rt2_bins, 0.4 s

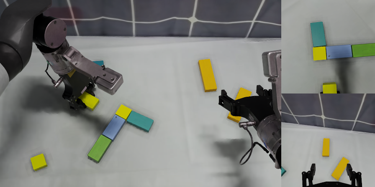R 462 -219 159, 79 14 -60, 16 -99 -2, 71. L 519 134 18, -13 -22 -97, -85 52 0, 30. Camera 117 -6 852, 45 0 -90, 1 -100 0

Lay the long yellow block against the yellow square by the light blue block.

0 128 128 128 128 128 128 0 128 128 137 128 128 128 193
